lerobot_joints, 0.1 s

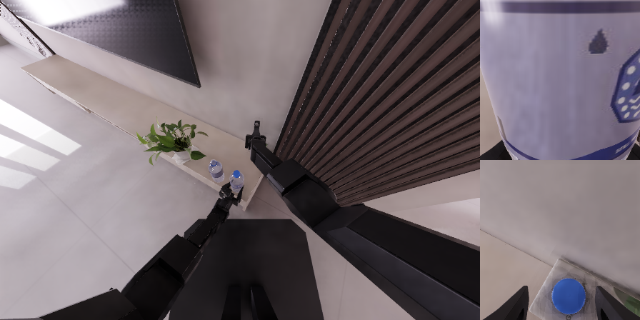R joints -32 -6 34 -41 -25 -29 19, 701 -56 111, 75 -3 -66, -5 -100 -2, 49. L joints -3 -5 -30 54 3 0 36, 455 39 54, 88 -47 -9, -47 -88 0, 59. Torso joints 207. Base. Camera 220 24 713, 50 0 -87, 0 -100 0
{"right_j1.pos": -31.8, "right_j2.pos": -6.0, "right_j3.pos": 33.6, "right_j4.pos": -40.6, "right_j5.pos": -25.1, "right_j6.pos": -28.6, "right_j7.pos": 19.5, "right_grip.pos": 49, "left_j1.pos": -3.1, "left_j2.pos": -4.8, "left_j3.pos": -29.5, "left_j4.pos": 54.4, "left_j5.pos": 2.9, "left_j6.pos": -0.3, "left_j7.pos": 35.8, "left_grip.pos": 59, "t1.pos": 207.0, "forward.pos": 0.0, "left.pos": 0.0, "turn_left.pos": 0.0}

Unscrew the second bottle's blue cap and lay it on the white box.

{"right_j1.pos": -28.0, "right_j2.pos": -3.0, "right_j3.pos": 35.8, "right_j4.pos": -53.9, "right_j5.pos": -21.5, "right_j6.pos": -33.9, "right_j7.pos": 28.9, "right_grip.pos": 50, "left_j1.pos": -3.1, "left_j2.pos": -4.8, "left_j3.pos": -29.5, "left_j4.pos": 54.4, "left_j5.pos": 2.9, "left_j6.pos": -0.3, "left_j7.pos": 35.8, "left_grip.pos": 19, "t1.pos": 207.0, "forward.pos": -0.1, "left.pos": -0.1, "turn_left.pos": 0.0}
